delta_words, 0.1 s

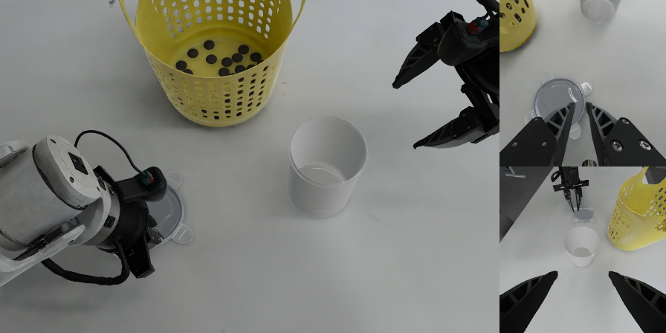R 197 623 361, -57 81 -11, -20 0 98, 82. L -131 766 263, 31 94 16, 48 -1 -88, 18. Camera 809, 0 91 42, 100 0 0

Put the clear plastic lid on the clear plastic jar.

R right 1 up 1 away 1 tipaway 0 L down 2 tipleft 1 close 1
